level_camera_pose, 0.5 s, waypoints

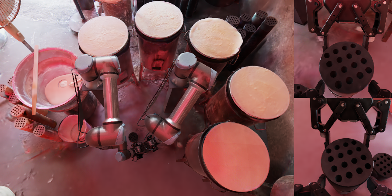R 12 1621 161, -51 83 -24, -44 -1 90, 80. L -54 1622 129, 50 83 24, 43 0 -90, 81. Camera 1834, 0 93 37, 100 0 0
R503905290449583476456499590080 L487906282550583524543500410081

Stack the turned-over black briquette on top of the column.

R502907290449583476456499590060 L486907283551583524543500410060
